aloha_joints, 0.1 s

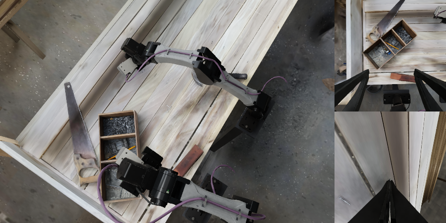R joints 10 155 135 -38 6 -71, 630 -131 29, 54 -1 -84, 83 -18 53, 0. L joints 12 74 90 -78 6 11, 277 270 314, 48 -1 -88, -1 -100 0, 90. Camera 162 256 1169, 15 -22 -96, -84 -55 0
[0.210, 1.298, 1.577, -1.365, 0.107, 0.191, 1.00, 0.182, 2.697, 2.356, -0.669, 0.108, -1.236, 0.00]

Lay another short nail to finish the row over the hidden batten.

[0.210, 1.298, 1.577, -1.365, 0.107, 0.191, 1.00, 0.176, 2.711, 2.366, -0.650, 0.118, -1.415, 0.00]
